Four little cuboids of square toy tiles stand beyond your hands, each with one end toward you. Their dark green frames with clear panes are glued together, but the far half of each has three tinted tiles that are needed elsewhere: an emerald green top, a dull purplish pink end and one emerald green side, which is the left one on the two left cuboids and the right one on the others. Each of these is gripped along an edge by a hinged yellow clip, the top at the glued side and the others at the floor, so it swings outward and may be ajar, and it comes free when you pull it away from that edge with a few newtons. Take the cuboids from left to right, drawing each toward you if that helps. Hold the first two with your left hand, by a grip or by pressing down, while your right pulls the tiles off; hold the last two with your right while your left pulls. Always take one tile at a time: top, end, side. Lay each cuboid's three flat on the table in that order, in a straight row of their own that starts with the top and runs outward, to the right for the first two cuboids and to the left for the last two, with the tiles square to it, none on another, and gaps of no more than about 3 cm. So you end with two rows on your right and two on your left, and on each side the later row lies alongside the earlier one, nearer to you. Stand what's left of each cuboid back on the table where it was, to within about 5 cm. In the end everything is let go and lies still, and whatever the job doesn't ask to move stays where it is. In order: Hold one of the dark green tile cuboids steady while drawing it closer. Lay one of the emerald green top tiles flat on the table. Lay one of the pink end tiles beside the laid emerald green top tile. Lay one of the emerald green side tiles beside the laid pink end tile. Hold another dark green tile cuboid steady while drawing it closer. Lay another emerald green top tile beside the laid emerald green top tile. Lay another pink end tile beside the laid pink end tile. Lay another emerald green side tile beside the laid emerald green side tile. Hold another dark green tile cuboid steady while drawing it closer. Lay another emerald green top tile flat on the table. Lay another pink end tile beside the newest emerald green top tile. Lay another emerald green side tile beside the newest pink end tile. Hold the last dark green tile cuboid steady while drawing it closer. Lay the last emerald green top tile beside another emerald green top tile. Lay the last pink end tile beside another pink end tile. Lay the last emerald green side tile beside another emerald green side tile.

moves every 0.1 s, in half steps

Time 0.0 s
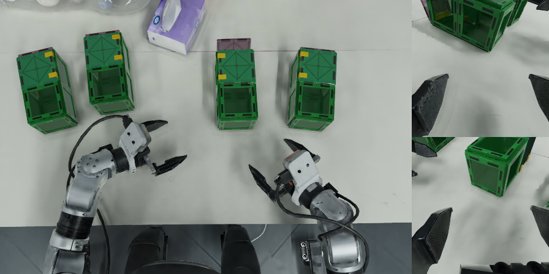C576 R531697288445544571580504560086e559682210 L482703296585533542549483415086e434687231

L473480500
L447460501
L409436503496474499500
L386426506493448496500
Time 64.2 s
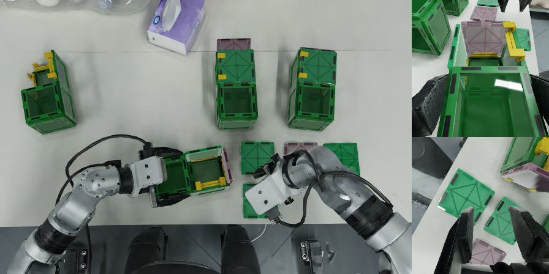C576 R525698272462592494445483581038e570647236 L488696276587546517519501402081e424679231

R491470533535432473500 L483522504492492507490
R485472533535432473500 L483522504492490507490
R475476531533432472500 L483522504492492507490
R471482531535434471500 L483522504492490507490
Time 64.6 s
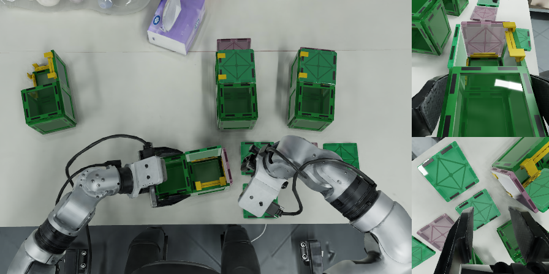C576 R520692277479598502411480542038e565646245 L488696276587546517519501402081e424679231

R466490525535434471500 L483522504492490507490
R464496523533434470500 L483522504492492507490
R463500521531436472500e461480541 L483522504492492507490
R464502517530440474500e462476535 L483522504492492507490
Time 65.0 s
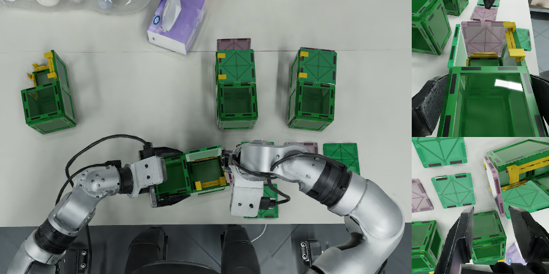C576 R512690281491598516400490500038e558645253 L488696276587547517519501402081e424679231

R473508511525452479500 L483522504492492507490
R476512505518462483500 L483522504492492507490
R487506505512478490500 L483522504492492507490
R493500505507488495500 L483522504492492507490
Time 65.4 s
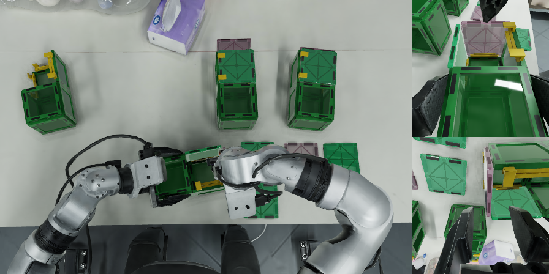C576 R508691281494597523402499480038e555644256 L488696276587547517519501402081e424679231

R499500504503496497500e496488501 L483522504492492507490
L483522504492492507490
L483520504492492507490
L483520502492492507490
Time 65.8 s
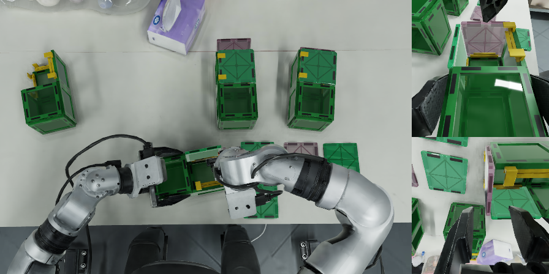C576 R508691281495597523402501478038e554643256 L488696276587547517519501402081e424679231

L483522504492492507490
L483522504492492507490
L483522504492492507490
L483522504492492507490
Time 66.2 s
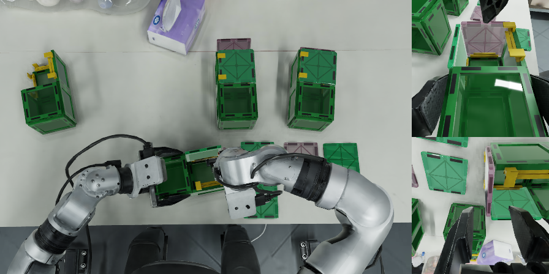C576 R508691281495597523402501478038e554643256 L488696276587547517519501402081e424679231

L483522504492492507490
R500520502 L483522504492492507490
R500542502500502502500 L483520504492492507490
R502550502 L483522502492492507490
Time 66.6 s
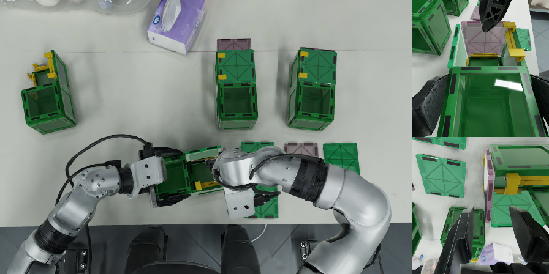C576 R508696281495597523402500478038e554645256 L488696276587547517519501402081e424679231

R503544505500502502500 L483522504492492507490
R501524504 L483522504492492507490
R502512502 L483522504492492507490
R500504498498500500463 L483522504492492507490
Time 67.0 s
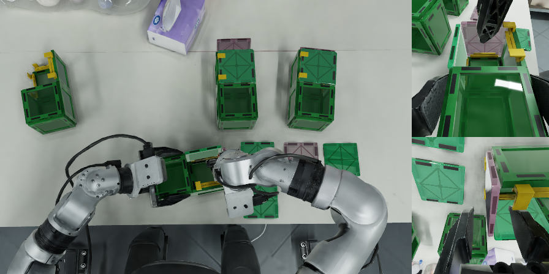C576 R508700282494597523402499479030e554647256 L488696276587547517519501402081e424679231

R500502498498500500463 L483522504492492507490
R501502496498500500478 L483520504492492507490
R501502496498500500495 L483520504492492507490
R500502498500500500495 L483522502492492507490
R502502498500500500495 L483522504492492507490
R502488498 L483522504492492507490
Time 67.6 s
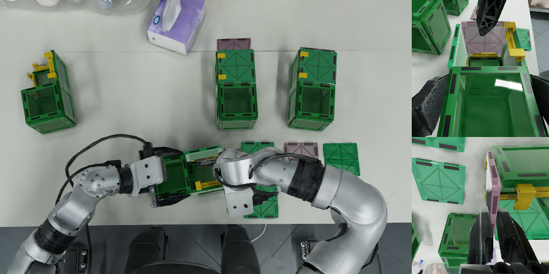C576 R508700282495597523402500479006e554647256 L488696276587547517519501402081e424679231

R500474498 L483522504492492507490
R500458498 L483522504492492507490
R500450500 L483522504492490507490
R498446500 L483522504492490507490
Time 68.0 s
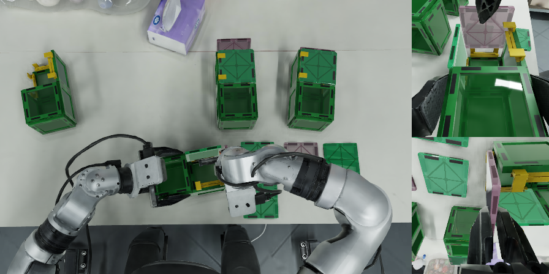C576 R509695282495597524402500479006e554644256 L488696276587546517519501402081e424679231

R497446497e499454496 L483522504492490507490
R496462499e498464498 L483522504492492507490
R501486496 L483522504492492507490
R499502494 L483522504492492507490
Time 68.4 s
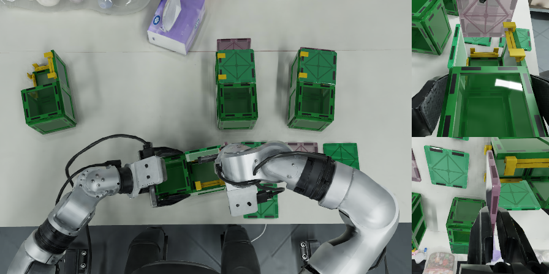C576 R508688282495597524402500479006e554639256 L488696276587547517519501402081e424679231

L483522504492492507490
L483522504492492507490
L483522504492492507490
L483522502492492507490
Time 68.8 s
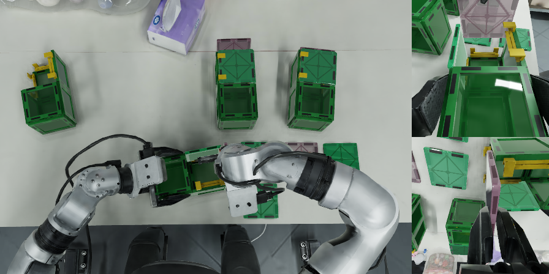C576 R508688282495597523402500479006e555639255 L488696276587547517519501402081e424679231

L483520502492492507490
L483522504492492507490
R518502500498504510495 L483522504492492507490
R535506499498506520495 L483522504492492507490
R554510495497508532495 L483522502492492507490
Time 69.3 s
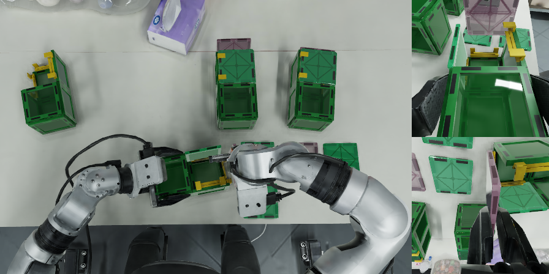C576 R513689281488597521402491484006e559639251 L488696276587547517519501402081e424679231

R557510494500506539495 L483522504492492507490
R556508488500504539495 L483522504492492507490
R550504486502504537495 L483522504492492507490
R544504485501504533495 L483522502492492507490
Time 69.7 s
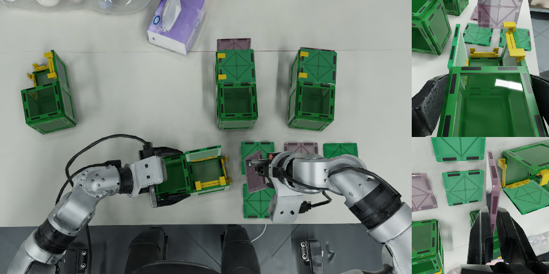C576 R523691279469593520405470490006e568640239 L488696276587547517519501402081e424679231

R542508485501504531495 L483522502492492507490
R536510483500504531495 L483522504492492507490
R540512484500504527495 L483522504492492507490
R536512483500504527495 L483522504492492507490
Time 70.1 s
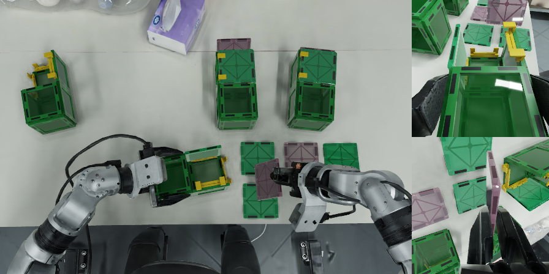C576 R531693275451585521413451494006e572639229 L488696276587547517519501402081e424679231

R538514484501506525495 L483522504492492507490
R541516482499506524495 L483522504492492507490
R543518481498508526495 L483522502492492507490
R557528471499506516495 L483522502492492507490
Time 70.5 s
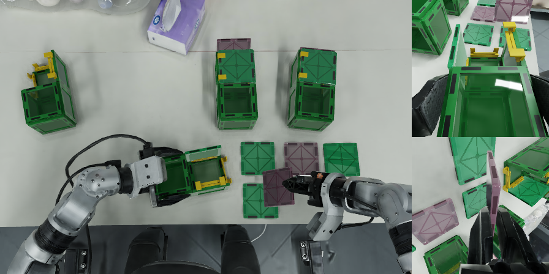C576 R538695271438575522422437499006e572638225 L488696276587547517519501402081e424679231

R569536464501504506495 L483522504492492507490
R567536463 L483522504492492507490
R559534466 L483522504492492507490
R544526475 L483522502492492507490
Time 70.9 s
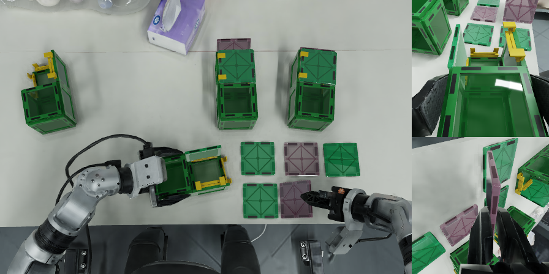C576 R547700266436573524424435499006e572638222 L488696276587547517519501402081e424679231

R533520481 L483522504492492507490
R521516488 L483522504492492507490
R514518491 L483522504492492507490
R510516492 L483522502492492507490
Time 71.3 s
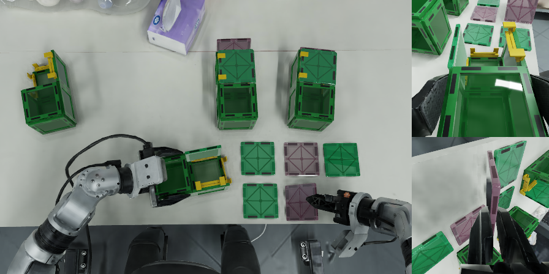C576 R550702265437573525424435498006e573638222 L488696276587547517519501402081e424679231

R506512491 L483522502492492507490
R510510492497500497540 L483522504492492507490
R512512492497500497540 L483522504492492507490
R514514491497500497540 L483522504492492507490
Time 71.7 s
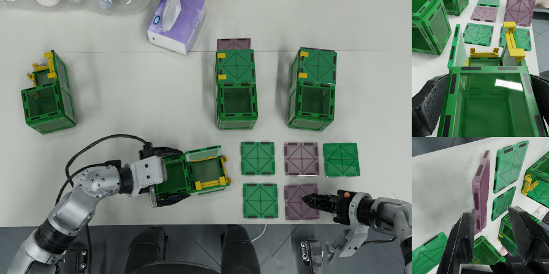C576 R550703265437573525424435498042e573639223 L488696276587547517519501402081e424679231

R514514491497500497533 L483522504492492507490
R514514491497500497520 L483522502492492507490
R516514491497500497508 L483522502492492507490
R516514491 L483522504492492507490
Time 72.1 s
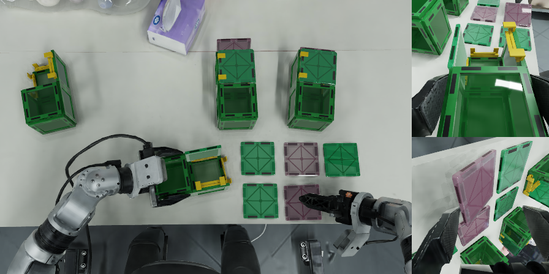C576 R551704265437573524424435498068e573639223 L488696276587547517519501402081e424679231

R516516491 L483522504492492507490
R521500488 L483522504492492507490
R526482483 L483522504492492507490
R524466483 L483522502492492507490
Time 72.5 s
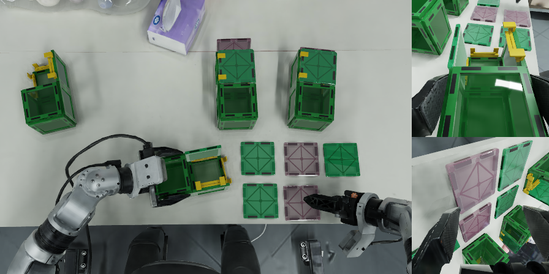C576 R554702264437573524424435498068e573639223 L488696276587547517519501402081e424679231

R521456486 L483522502492492507490
R512472490 L483522504492492507490
R508490490 L483522504492492507490
R506502491 L483522504492492507490
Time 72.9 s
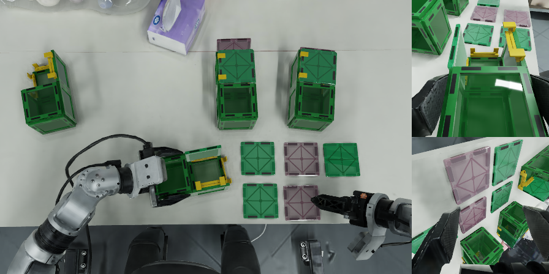C576 R555697264437573524424435498068e572636221 L488696276587547517519501402081e424679231

R506504493 L483522504492492507490
R508504493 L483522504492492507490
R508504493 L483522502492492507490
R506504493 L483520502492492507490
R503502497 L483522504492492507490
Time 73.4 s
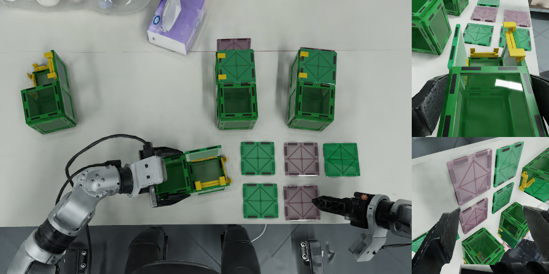C576 R556697263437574523423436498068e572636221 L488696276587547517519501402081e424679231

L483522504492492507490
L483522504492492507490
L483522504492492507490
R483498513 L483522502492492507490
R466494525 L483520502492492507490
R440488540500502502469 L483522504492492507490
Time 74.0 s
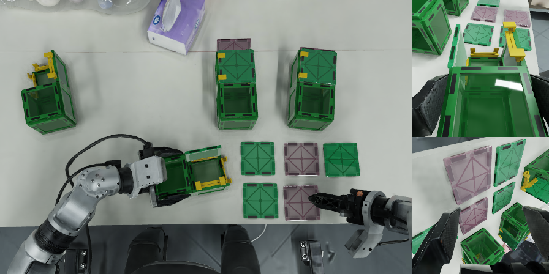C576 R553697265439576523422438499062e572636222 L488696276587547517519501402081e424679231

R422486547501502504469 L483522504492492507490
R414486547501500506481 L483522504492492507490
R413486545 L483522504492492507490
R411486544 L483522504492492507490
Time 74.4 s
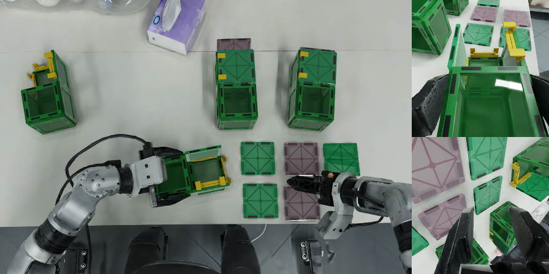C576 R540696274439576523422438499037e572640227 L488696276587547517519501402081e424679231

R408484546 L483520502492492507490
R400482548 L483520502492492507490
R396482553 L483522504492492507490
R417484541487514501500 L483522504492492507490
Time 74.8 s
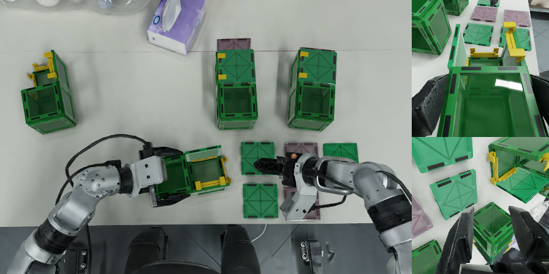C576 R526695281439576523422437498037e571643234 L488696276587547517519501402081e424679231

R443488529475526501500 L483522504492492507490
R459490518463536500500 L483522504492492507490
R459490518459540501500 L483522504492492507490
R457488517455544500500 L483522504492492507490
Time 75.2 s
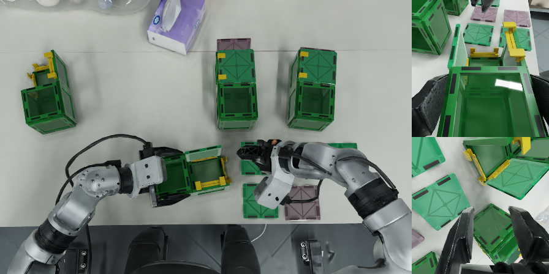C576 R518695286445581520422441523037e568645241 L488696276587547517519501402081e424679231

R457488519451548500500 L483522502492492507490
R455488517449550499500e470512543 L483520502492492507490
R454488515447550499500e466512544 L483520502492492507490
R453484517451550500500 L483522504492492507490
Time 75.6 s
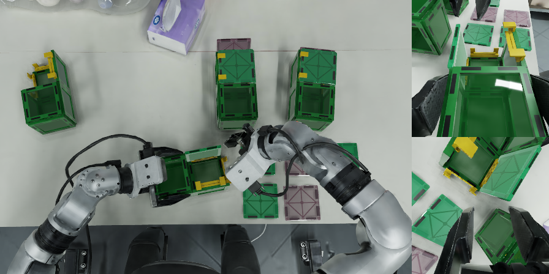C576 R511695289452587509433456560037e563647248 L488696276587547517519501402081e424679231

R453478517451550500500 L483522504492492507490
R454480513451550500500 L483522504492492507490
R453480508449550497500 L483522504492492507490
R454482504451548498500 L483522504492492507490
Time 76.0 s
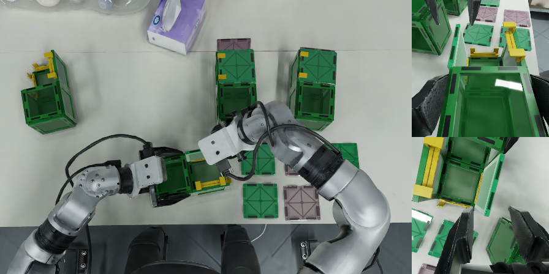C576 R503693291455589495457483589037e554647256 L488696276587547517519501402081e424679231

R457484501454546496500 L483522504492492507490
R465486499462538498500 L483522502492492507490
R472486498470530498500 L483520502492492507490
R482488500484518499500 L483522502492492507490
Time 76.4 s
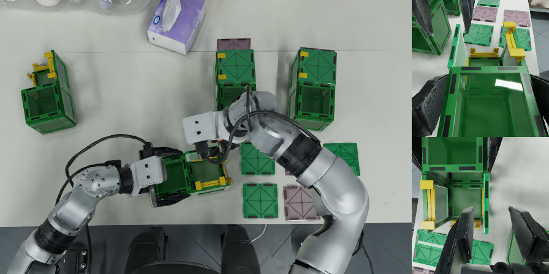C576 R498693291455588486478505598037e547647261 L488696276587547517519501402081e424679231

R485488501494508501500 L483522504492492507490
R489488502 L483522504492492507490
R487486501 L483522504492492507490
R488486499 L483522504492492507490
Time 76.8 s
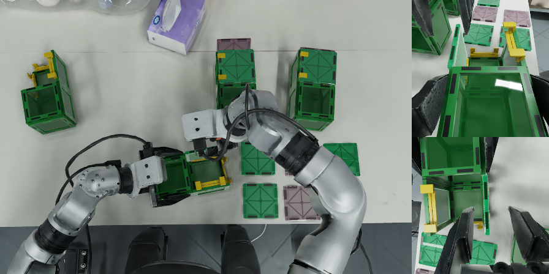C576 R498693291455588485482507598037e546646261 L488696276587547517519501402081e424679231

R488486499 L483522504492492507490
R492490500 L483522504492492507490
R494494501 L483522502492492507490
R496496501 L483520502492492507490
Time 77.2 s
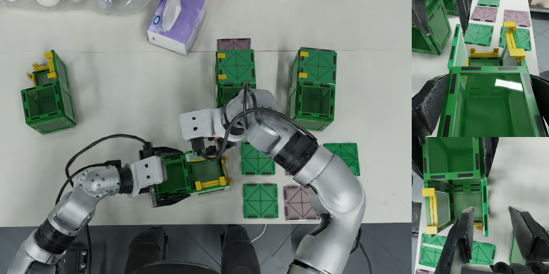C576 R497692291454588485481506598037e546646261 L488696276587547517519501402081e424679231

L483520504492492507490
L483522504492492507490
L483522504492492507490
L483522504492492507490
R499522496504498501500 L483522504492492507490
R500542492506498501500 L483522504492492507490
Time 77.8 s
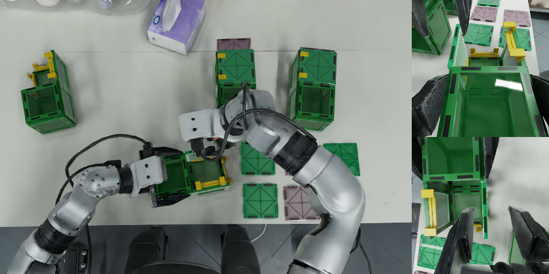C576 R497692291454588486481506598037e546646261 L488696276587547517519501402081e424679231

R502550490506498501500 L483522502492492507490
R506546493506498499500 L483522502492492507490
R507530497505498497500 L483520504492492507490
R506516499 L483522504492492507490
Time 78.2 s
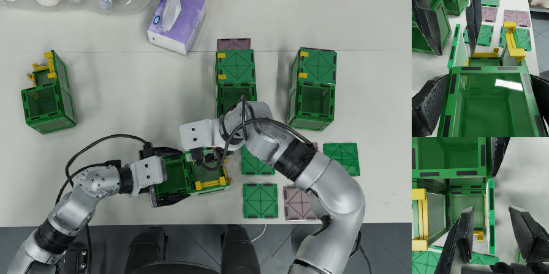C576 R496699289452587487479503598037e547650260 L488696276587547517519501402081e424679231

R506508501503500497463 L483522504492492507490
R506508499500500498463 L483522504492492507490
R506508499500500498478 L483522504492492507490
R506506501500502498495 L483522504492492507490
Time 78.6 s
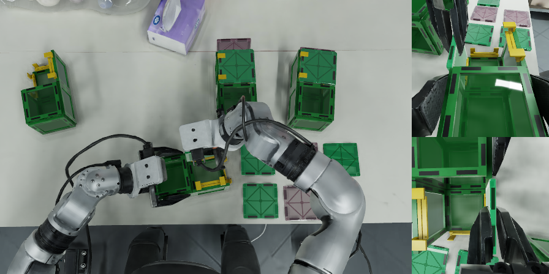C576 R496699289452587487479503598006e548650260 L488696276587547517519501402081e424679231

R506506501500502498495 L483522504492492507490
R506506501500502498495 L483520502492492507490
R506492501 L483520502492492507490
R504478501 L483522504492492507490
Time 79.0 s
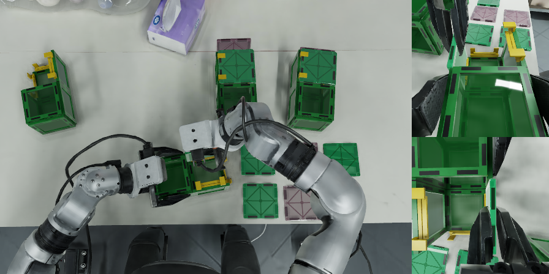C576 R496699289453587488479502598006e548650260 L488696276587547517519501402081e424679231

R504464501 L483522504492492507490
R502450502 L483522504492492507490
R496442501 L483522504492492507490
R492438498 L483522502492492507490
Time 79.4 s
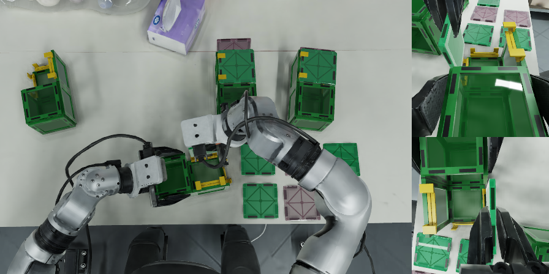C576 R498692290455589489480502598006e548646260 L488696276587546517519501402081e424679231

R491458496 L483522502492492507490
R493476496 L483522502492492507490
R493488496 L483522504492492507490
R492488498 L483522504492492507490
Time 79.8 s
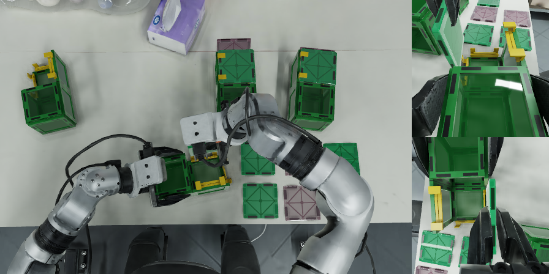C576 R498690290455589489480502598006e548644260 L488696276587546517519501402081e424679231

R492488498 L483522504492492507490
R492488498 L483522502492492507490
R492490498 L483522502492492507490
R496494499 L483522504492492507490
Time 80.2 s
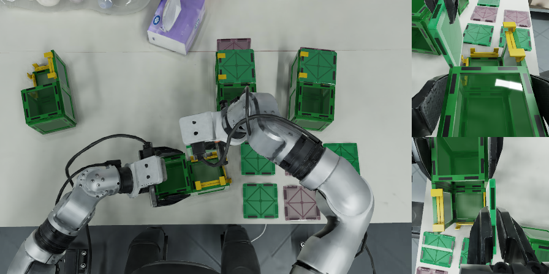C576 R497688290454588489480502598006e548644260 L488696276587546517519501402081e424679231

L483522502492492507490
L483522504492492507490
L483522504492492507490
R530504513512502501495 L491510502494494507490
R562510524522504503495 L500498500496498507490
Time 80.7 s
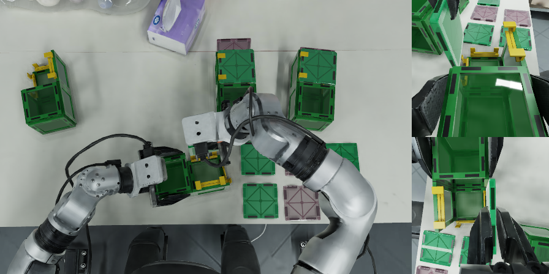C576 R498688290453588489480501598006e549644260 L488696276587547517519501402081e424679231

R603522533538508504495 L486482509495496505490
R624528533548508504495 L473468521495494503490
R630528516554506504495 L450450540496468499490
R617522497554502506495 L439436556501446496490
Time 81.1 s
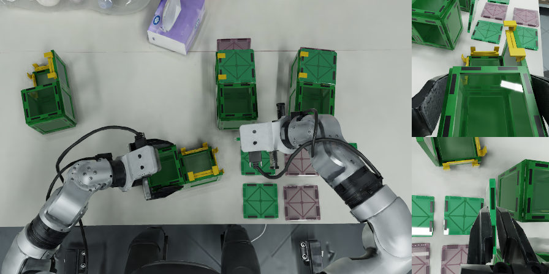C576 R525694295452586519491474596006e566645243 L482691281582551525529500404081e423677234

R602512473550500505495 L426438570501430494490
R588502462546500506495 L418446578501426496490
R576496453541500507495 L414466586499424496490
R570496450540500506495 L409480591500422498490
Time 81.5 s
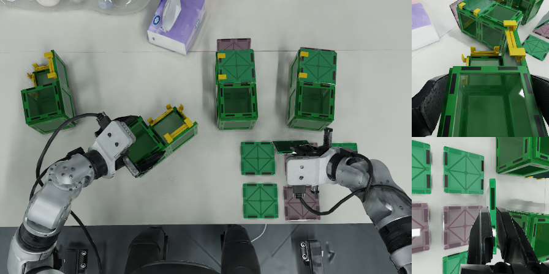C576 R543694288452576544495448585006e572640226 L470683295564549559567502426081e425678235

R567502447536502506495 L410502593498422498490
R568508443532504505495 L410516595498422498490
R576518434520502504495 L415526600498422498490
R584524422508500502495 L418530603500420500490
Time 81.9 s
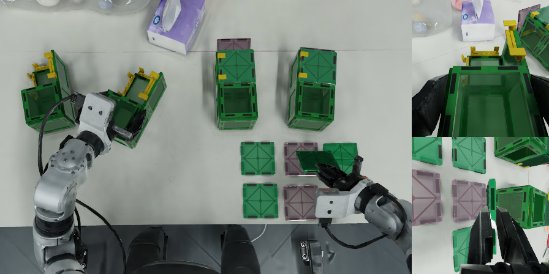C576 R554694281451566557498433574006e572635219 L459684309537548579590500457081e432682241

R588534413 L432536598500424500490
R590540407 L443542594500428502490
R573542416494502499495 L454544570500442502490
R561538425492502498495 L465546548499454504490
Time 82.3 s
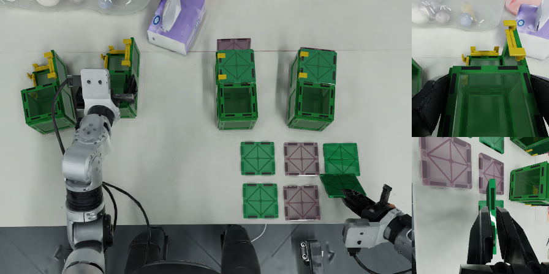C576 R568699268450563559498430572006e573639219 L449692326498549587600500502081e446684248

R543530442490502498495 L476532526501470504490
R532524454490502498495 L488518516503482503490
R522522466490504498495 L494508509504492501490
R516524473491504496495 L501508506
